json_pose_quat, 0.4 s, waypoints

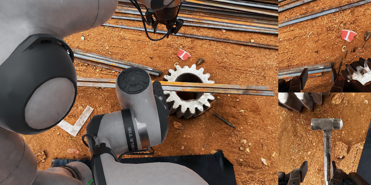R 268 31 135, 0 -1 -100, -92 -39 1, 52. L 601 -17 212, 0 0 -100, -26 -97 0, 52. Camera 112 -5 860, 33 5 -94, 16 -99 0
{"right": {"position": [0.268, 0.031, 0.135], "rotation": [0.005, 0.833, -0.553, 0.002], "gripper": 0.052}, "left": {"position": [0.601, -0.017, 0.212], "rotation": [0.001, 0.991, -0.130, -0.001], "gripper": 0.052}}

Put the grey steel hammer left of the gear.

{"right": {"position": [0.266, 0.027, 0.173], "rotation": [0.000, 0.838, -0.546, 0.003]}}
